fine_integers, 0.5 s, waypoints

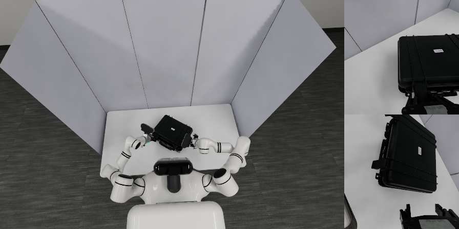R 353 -164 213, 47 6 -88, 82 -41 41, 60. L 408 127 180, 45 -30 -84, -55 -84 1, 22. Camera -132 10 1512, 48 -2 -88, -5 -100 0
35274,-16427,21258,23837,15731,6449,6042,40755,12711,18008,27433,-8173,7977,2240

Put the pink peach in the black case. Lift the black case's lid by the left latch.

35276,-16419,21259,23843,15720,6435,6140,40195,13387,14715,27285,-8093,8495,0
